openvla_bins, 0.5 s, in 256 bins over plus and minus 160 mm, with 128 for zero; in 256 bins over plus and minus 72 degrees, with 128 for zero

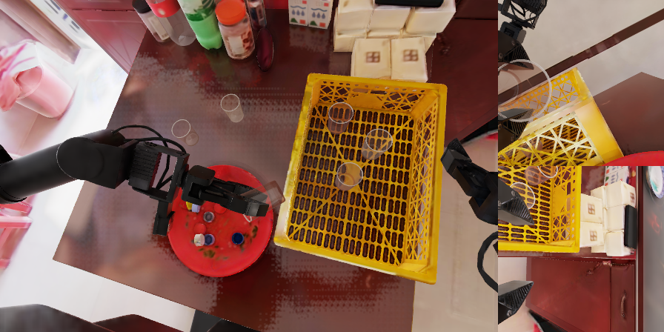R 392 -30 443, 30 -56 77, 95 17 -24, 70. L 27 79 532, 95 30 5, 2 -23 97, 47. Camera 722, -19 -29 -94

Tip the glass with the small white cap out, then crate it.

128 128 128 128 128 128 173 179 135 118 66 90 128 60
